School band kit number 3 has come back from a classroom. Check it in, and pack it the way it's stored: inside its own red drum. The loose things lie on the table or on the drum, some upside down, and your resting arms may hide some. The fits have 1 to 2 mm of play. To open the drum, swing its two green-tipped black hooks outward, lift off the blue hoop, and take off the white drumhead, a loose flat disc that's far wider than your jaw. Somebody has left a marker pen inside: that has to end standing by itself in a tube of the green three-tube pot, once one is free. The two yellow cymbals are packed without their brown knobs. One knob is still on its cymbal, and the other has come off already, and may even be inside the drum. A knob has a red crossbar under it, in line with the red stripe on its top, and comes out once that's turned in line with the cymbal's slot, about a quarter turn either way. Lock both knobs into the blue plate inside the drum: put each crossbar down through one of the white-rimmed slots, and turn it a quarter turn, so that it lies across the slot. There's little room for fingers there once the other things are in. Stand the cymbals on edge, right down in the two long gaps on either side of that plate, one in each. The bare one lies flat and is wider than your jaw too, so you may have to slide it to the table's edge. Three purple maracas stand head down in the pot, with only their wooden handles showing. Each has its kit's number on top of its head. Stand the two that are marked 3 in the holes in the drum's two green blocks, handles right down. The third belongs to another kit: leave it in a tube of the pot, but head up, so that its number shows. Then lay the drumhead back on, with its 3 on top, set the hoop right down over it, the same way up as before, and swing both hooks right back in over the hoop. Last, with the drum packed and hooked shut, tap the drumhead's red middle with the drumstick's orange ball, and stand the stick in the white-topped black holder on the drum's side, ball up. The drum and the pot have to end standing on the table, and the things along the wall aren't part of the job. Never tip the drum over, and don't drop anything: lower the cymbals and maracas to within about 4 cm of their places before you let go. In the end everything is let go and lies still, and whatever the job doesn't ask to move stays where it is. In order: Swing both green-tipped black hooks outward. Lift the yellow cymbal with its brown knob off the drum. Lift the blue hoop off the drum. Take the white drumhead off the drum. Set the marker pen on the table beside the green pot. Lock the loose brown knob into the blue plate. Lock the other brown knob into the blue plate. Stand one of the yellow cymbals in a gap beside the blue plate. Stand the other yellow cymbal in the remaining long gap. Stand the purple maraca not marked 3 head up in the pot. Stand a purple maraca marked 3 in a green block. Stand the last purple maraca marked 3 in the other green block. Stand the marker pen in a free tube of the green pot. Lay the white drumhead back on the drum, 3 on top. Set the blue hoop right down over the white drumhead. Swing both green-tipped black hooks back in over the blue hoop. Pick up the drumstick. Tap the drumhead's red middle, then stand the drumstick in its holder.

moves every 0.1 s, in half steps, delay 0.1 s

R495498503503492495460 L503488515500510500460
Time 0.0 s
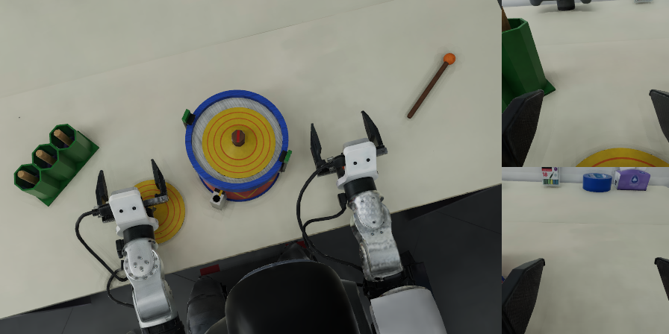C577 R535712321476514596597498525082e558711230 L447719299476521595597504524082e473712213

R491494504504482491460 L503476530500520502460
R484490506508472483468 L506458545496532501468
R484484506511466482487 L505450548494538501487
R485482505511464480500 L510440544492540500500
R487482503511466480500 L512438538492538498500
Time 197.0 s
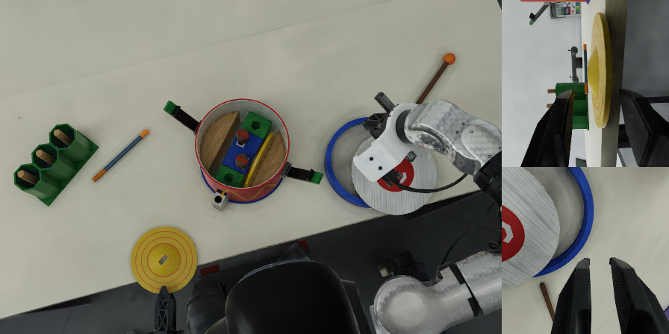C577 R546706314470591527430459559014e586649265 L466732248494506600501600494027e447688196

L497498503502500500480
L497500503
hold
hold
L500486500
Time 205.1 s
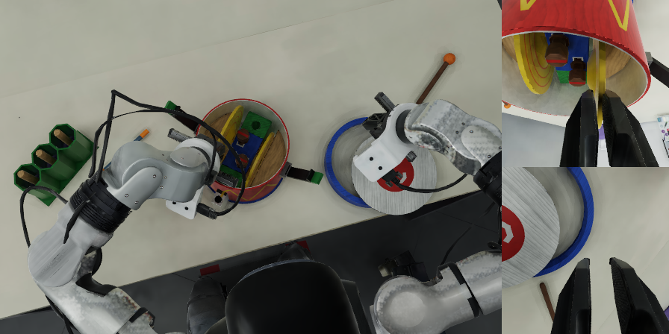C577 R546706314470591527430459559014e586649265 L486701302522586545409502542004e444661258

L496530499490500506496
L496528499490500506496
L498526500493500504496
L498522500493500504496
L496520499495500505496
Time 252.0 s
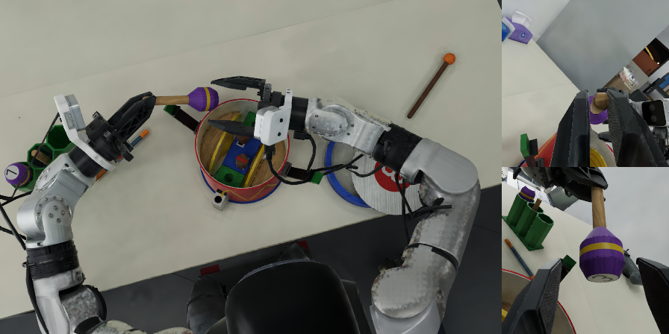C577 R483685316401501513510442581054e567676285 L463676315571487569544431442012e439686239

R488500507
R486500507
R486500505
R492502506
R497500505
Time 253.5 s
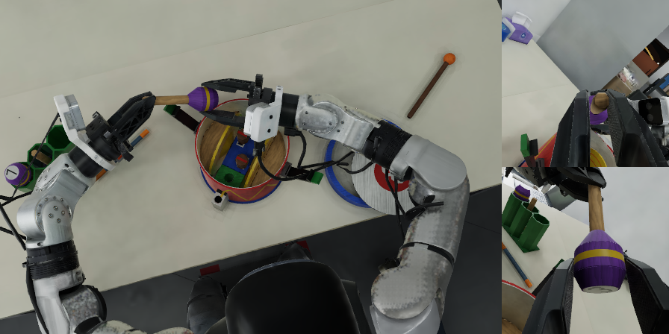C577 R480685318401501514511441580035e564676286 L463676316571487569544431442012e439686239

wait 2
L500500500500500500517
L500500500500500500517
L500500500500500500513
R499496504
R499496504
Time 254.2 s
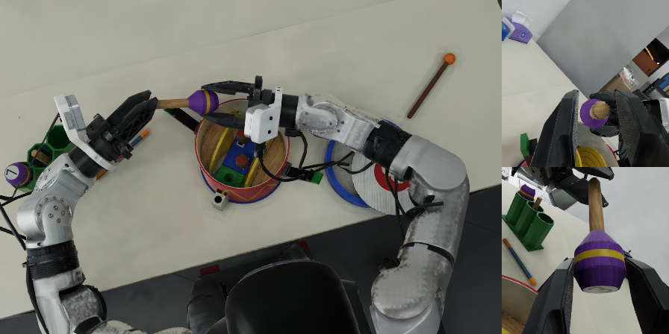C577 R480686317401502512509441581035e564676286 L463676315571487569543431442027e439686239

R500496502
R501498502
hold
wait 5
L484504488
R502498500500500498490 L471508475500498502500
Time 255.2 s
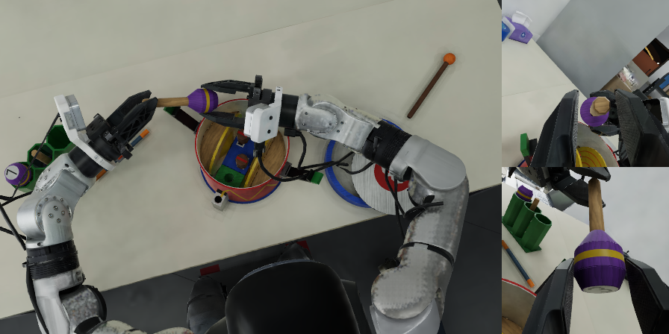C577 R480685317401501513510441580035e564676286 L463676315571487569543431442027e439686239

R511494498506496491490 L451524472499490506500
R515492495510490484490 L444534476500484510500
R523486491518484476490 L442542492500474518500
R528486488522482470490 L442550502498466524500
R535488490525482465490 L446548510496462526500
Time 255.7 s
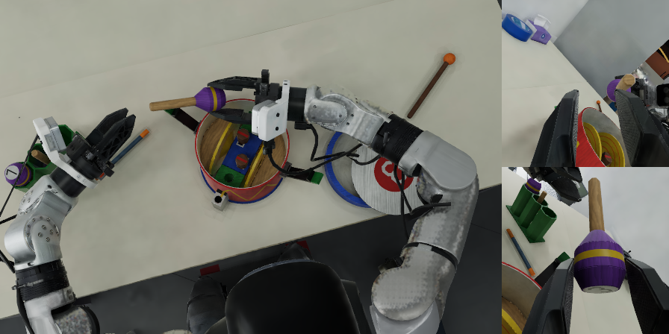C577 R483683317401510508500435576035e566672286 L453683311564493576553433449027e437687232

R533492490525480465490 L450542511496460526500
R532496495525482463490 L456530510496458526500
R532496497527484463490 L461524507494456525500
R532498504527488463490 L464516504494456525500
R532500504527488463490 L467512500494458525500
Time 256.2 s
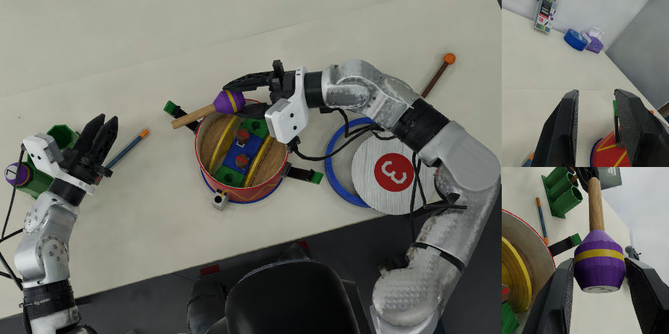C577 R491681316406535499471425559035e569663286 L444691312539507592577443472027e438690225

R530504505527490463490 L467506498492458525500
R531504507530492462490 L468506496492456523500e512518482
R529506507530494462490 L469504493491456522500e514520485
R527506508528494461490 L468504488491456522500
R523508508528496461490 L464506485488456524500
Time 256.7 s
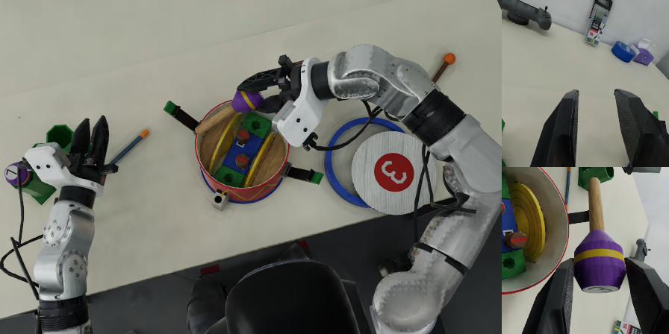C577 R497681316419558502447425539035e569656285 L438692311507516598589455501027e440693221

R520510509528498459490 L465510483486456523500
R519510509528500459490 L463512481486456523500
R518512511528502459490e494486501 L464516477484456523500
R516512510528504459490e491488502 L461522474485456521500
R512508511528504459490 L459522474485456521500
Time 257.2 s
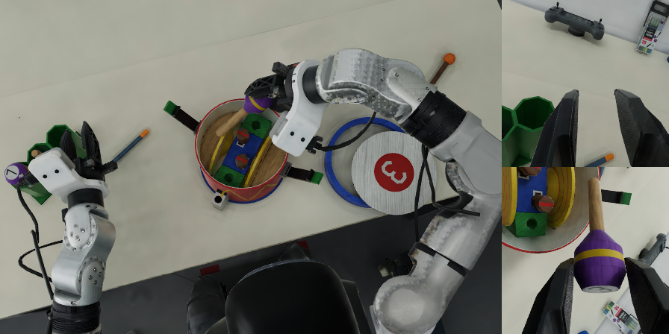C577 R501683317439578514425437521035e568651285 L432693307472524593590471534027e441695221

R508504510528506459490 L455526473483458521500
R508508510526508459490 L453530472482458522500
R508512508524510459490 L448538467480458522500
R506512508524512459490 L444544466480458522500
R504510507522514458490 L446542468483462521500
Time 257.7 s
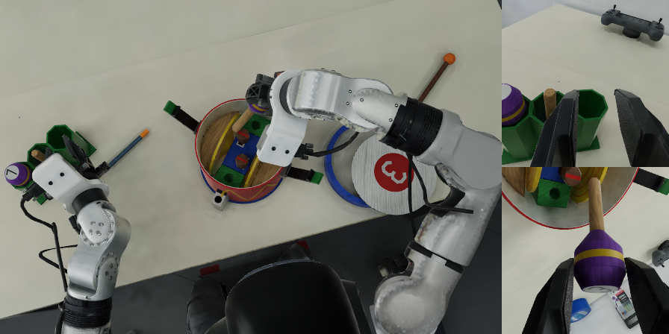C577 R502684318464588532410459511035e563647286 L423698302443528577578488562027e443697223

R502510509520514458490 L453536472485468519500
R504506509515512471490 L470524480490480514500
R504504509513514470490 L484512488494490509500
R502504509516516467490 L495506495497496505500
R495512505515514464490 L497504495
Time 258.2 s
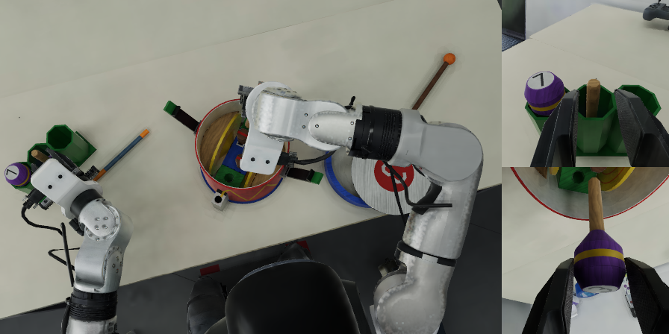C577 R501686317489589544402482512035e554644288 L416703299429527564567499574027e444698224

R503516511513516472490e446476493 L499504496
R505514512511514480490e459474490 L499504496
R508516510505512489490 L499504496
R508522508501510494490 L499504498
R506516510503508497490
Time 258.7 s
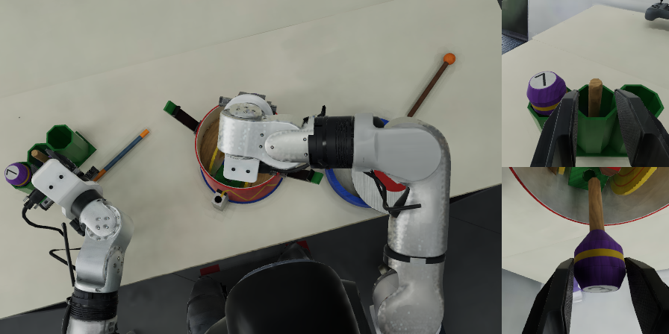C577 R500690317507586551401498516035e543641287 L416703298428527564566500575027e445699224

R504518507503506497490e487490495
R504518507503506497490e485488492
R509512506501506496490
R507506506
R506498508
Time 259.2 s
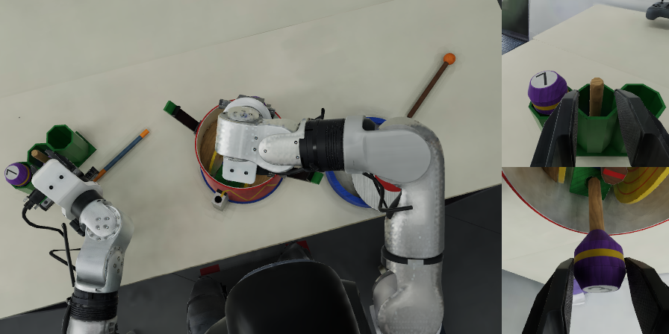C577 R501693317509586550402500518035e541640287 L416704298428527563566501575027e445699224

R504496507
R504496507
R504496507
R502498507
R501498504
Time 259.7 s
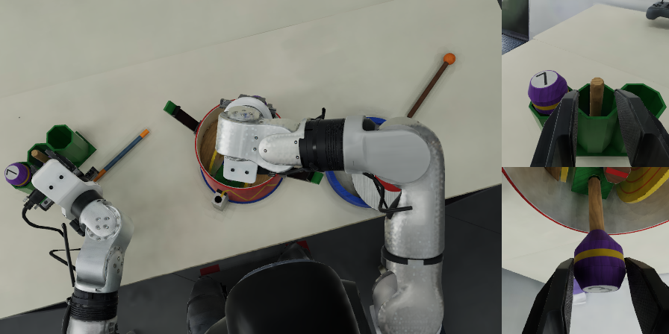C577 R501693318510586551402500518035e541639287 L416704298428527563566501575027e445699224

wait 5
R500500500
R500502500
hold
R500504500
R500506500e495490495
R500508500e495490495
R502512499
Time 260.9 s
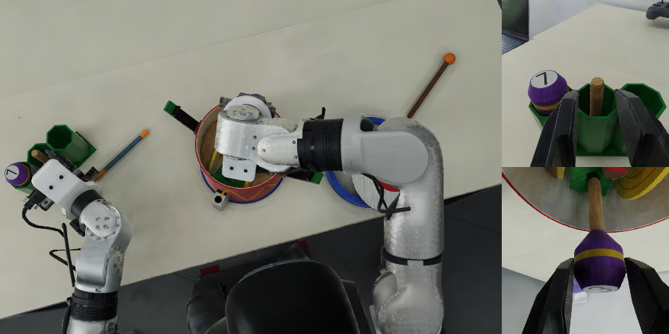C577 R501693318510585552402500519035e541639286 L416704298428527563566501575027e445699224

R504516499
R502516499
R502516499
R502514499
R502510499
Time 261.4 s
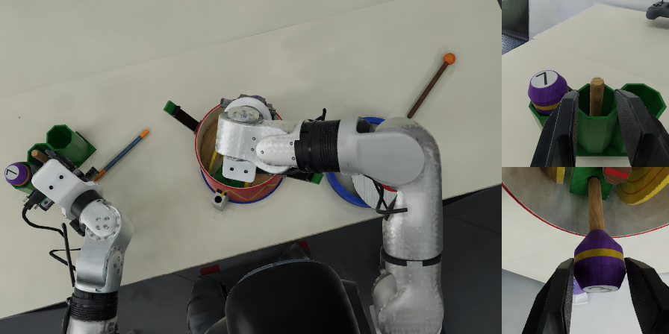C577 R501695318510585551402500520035e540639286 L416704298428527563566501575027e445699224

R502508500
R500508500
R500506500
R500504500
hold
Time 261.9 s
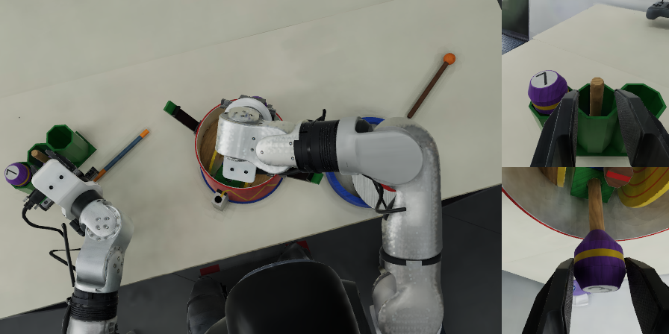C577 R501696318510585551402500520035e540639286 L416704298428527563566501575027e445699224

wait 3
R500510500
R500520500
R500532498
R500536498
R500526500
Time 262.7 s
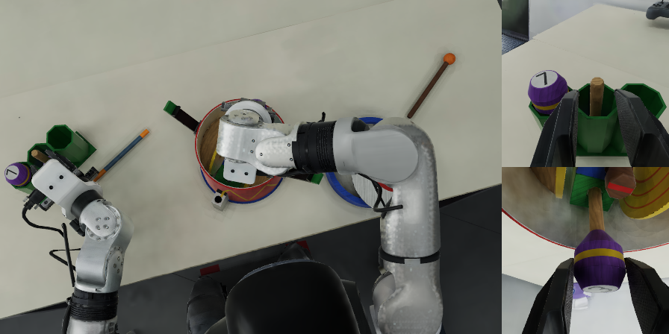C577 R501700318510586551402500520035e539641287 L416704298428527563566501575027e445699224

R500522500
R500520500
R500522500
R500518500
R500518500
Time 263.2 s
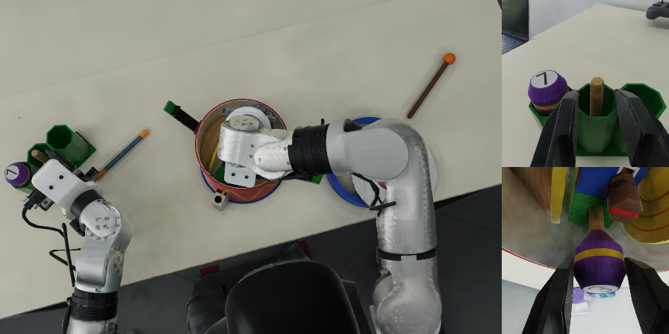C577 R501705318510586551402500520035e538644288 L416704298428527563566501575027e445699224

R500516500
R500518498
R500514500
R500512500
R500508498
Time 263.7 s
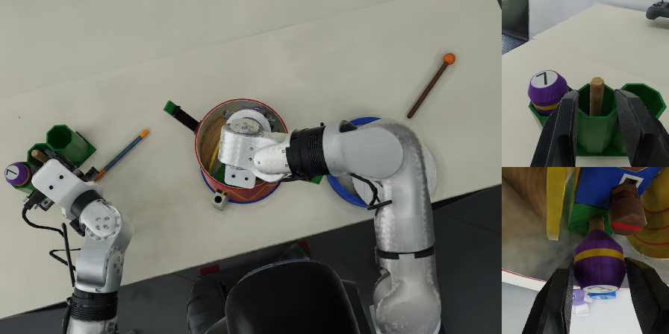C577 R501708318510585551402500520035e538646289 L416704298428527563566501575027e445699224

hold
hold
R500502498500500500514
R500500498500500500507
R500500500500500500505
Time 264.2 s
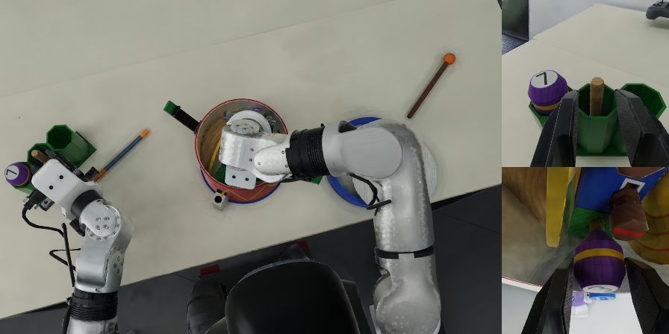C577 R501708318510585551402500519040e537646289 L416704298428527563566501575027e445699224

hold
hold
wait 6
R500482500 L495504505
R499466498500500502500 L489508510
R498454491492502508500 L484512515
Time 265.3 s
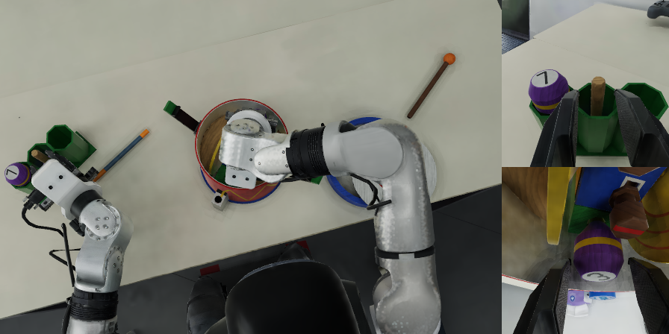C577 R501707319510585552402499520042e538645289 L416704298427527563566501575027e445699224

R496454483487502513500 L481512518502502500500
R503462478478502522500 L481510518
R508468477475502527500 L482508516
R528472484474506531500 L489504512
R542476489476506533500 L494500507
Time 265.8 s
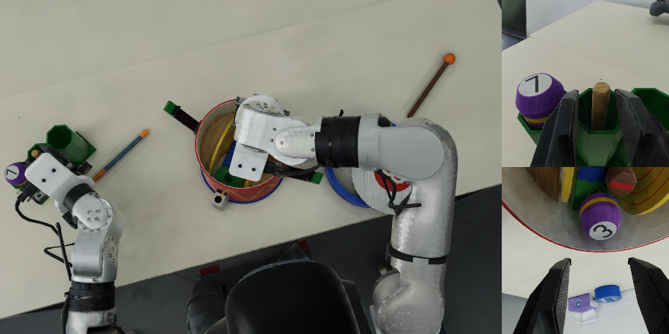C577 R504698318500590543404488526042e548641287 L412707301428528563566501575027e445699226

R560482498481506526500 L499496504
R564488501488502518500 L501494504
R555492501493500513500 L501494504
R558498506499500506500 L501496502502502500473
R564502509506500499500 L500498500500502500473
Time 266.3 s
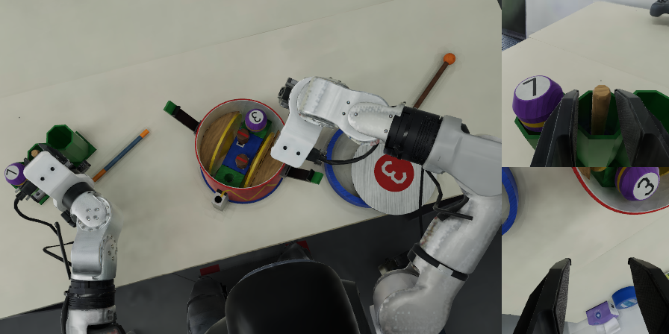C577 R518693320488593535410475535042e565641282 L411707302428527564566501575020e445699227

R565504512509500496500 L500498500500500500485
R563506511512500493500 L500500500500500500489
R563508511515498489500 L500500500500500500489
R540508505511498490500e526516486 L500500500500500500489
R515506499503496495500e512512495
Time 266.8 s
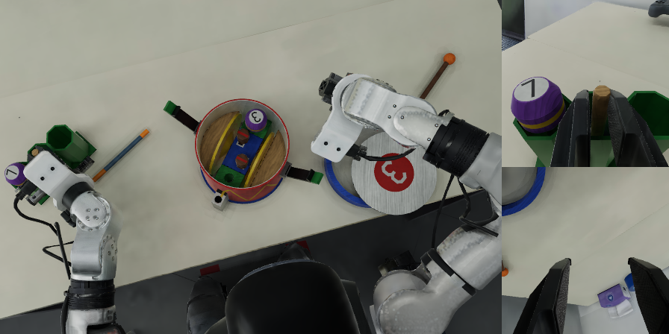C577 R533693324492590543410475536042e575643277 L412707302428527564567501574012e445699227

R494500499
R490494498
R494496499 L500486500
R494498499 L500474500
R494498499 L500448500
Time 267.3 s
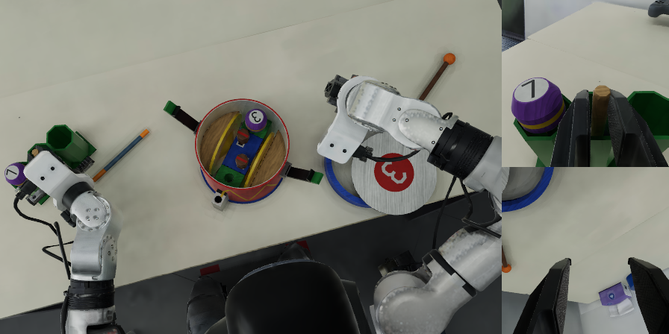C577 R534694324493590544409476534042e576644276 L412706302428527564567501574012e444698227

R496500499 L498430500
L500448500
L500456500
L499458498
L498450500
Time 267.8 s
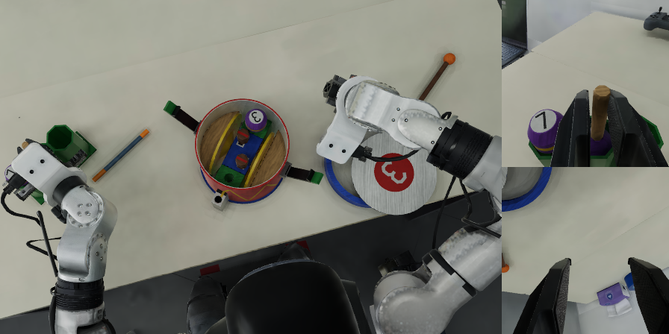C577 R534694324492590544409476533042e576644276 L412696302428527564567501574012e441695228

L499458498
L499476498
L499480498
L496480499
L498476500
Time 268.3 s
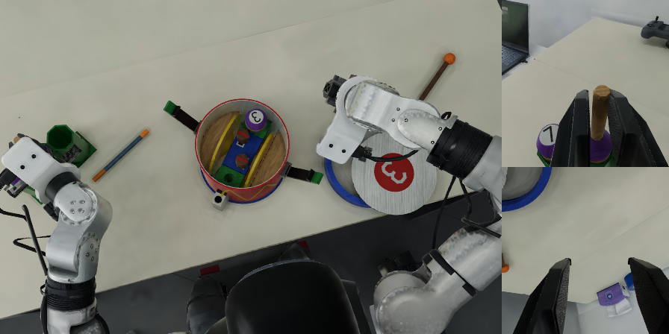C577 R534694323492590544409476533042e576644276 L412689302429527564567501574012e440692230

L496478499
L496478499
L496478499
L497482497
L497488497
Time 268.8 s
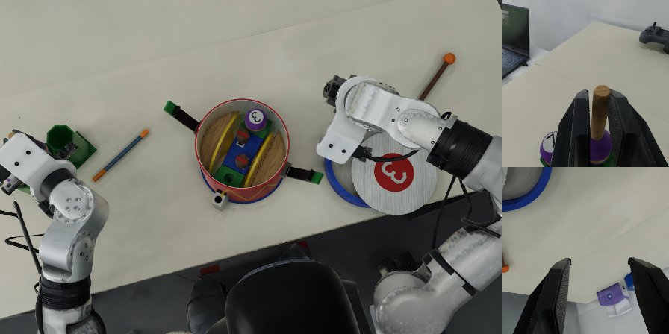C577 R534694323492590544409476533042e576644276 L412685303429527565567501574012e439690231

L497494497
L496494499
L496494499
L496494499
L496498499
